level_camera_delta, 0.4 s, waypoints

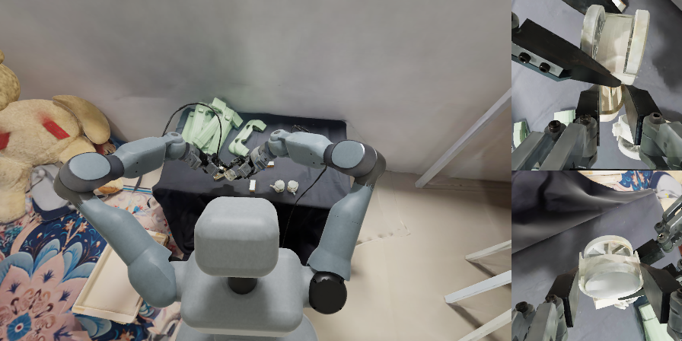R -116 996 670, -71 70 1, -63 -64 44, 50. L -131 1008 699, 61 77 16, -60 59 -54, 19. Camera 1115, 0 82 57, 100 0 0

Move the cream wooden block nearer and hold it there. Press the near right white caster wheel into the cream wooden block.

R502504508501501499458 L500500500500500500481
